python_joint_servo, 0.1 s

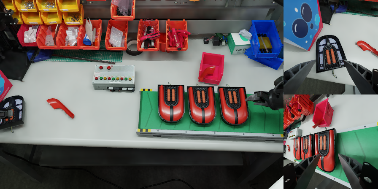R joints 50 -50 -110 -59 135 42 64, 497 -430 126, 41 49 -77, -1 -84 -54, 50. L joints -32 -8 29 -67 -72 58 -25, 498 591 99, 53 1 -85, 4 -100 2, 75. Camera -9 -12 965, 56 2 -83, -2 -100 -4
right.servo_j([0.877, -0.869, -1.927, -1.029, 2.363, 0.732, 1.123])
right.gripper.move(0.050)
left.servo_j([-0.559, -0.137, 0.498, -1.172, -1.265, 1.021, -0.442])
left.gripper.move(0.075)

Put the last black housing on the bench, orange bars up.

right.servo_j([1.023, -0.912, -1.945, -1.230, 2.395, 0.640, 1.020])
left.servo_j([-0.948, -0.183, 0.954, -1.266, -1.708, 1.036, -0.020])
left.gripper.move(0.076)
